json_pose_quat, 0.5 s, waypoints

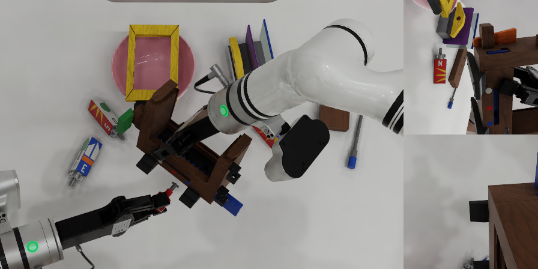R 366 48 195, -3 54 -84, -72 58 40, 52. L 268 66 218, 34 -89 -29, 23 -23 95, 19. Camera 165 5 950, 27 0 -96, 0 -100 0
{"right": {"position": [0.366, 0.048, 0.195], "rotation": [0.094, -0.377, 0.883, 0.264], "gripper": 0.052}, "left": {"position": [0.268, 0.066, 0.218], "rotation": [0.590, 0.780, 0.198, 0.070], "gripper": 0.019}}

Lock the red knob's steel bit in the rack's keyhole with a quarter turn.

{"right": {"position": [0.365, 0.049, 0.195], "rotation": [0.094, -0.377, 0.882, 0.265], "gripper": 0.010}, "left": {"position": [0.270, 0.066, 0.215], "rotation": [0.584, 0.776, 0.236, 0.029], "gripper": 0.000}}
